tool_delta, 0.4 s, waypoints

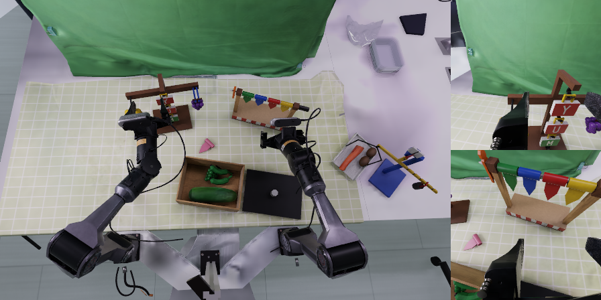R 230 866 341, -9 76 64, 99 3 11, 95. L -198 763 388, -10 14 98, 99 -8 11, 82. Camera 1045, 5 95 30, 100 -6 0

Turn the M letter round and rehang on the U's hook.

R529433558494495496497 L493429453484487504510
